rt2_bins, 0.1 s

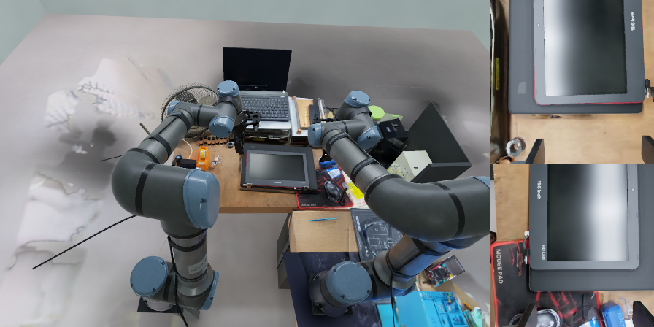R 523 -295 182, 0 17 -99, 100 -1 0, 87. L 547 38 183, 0 -17 -98, -100 1 0, 87. Camera -173 30 1096, 57 -1 -82, 3 -100 3

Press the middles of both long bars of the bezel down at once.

1 128 128 128 128 128 128 1 128 128 128 128 128 128 0
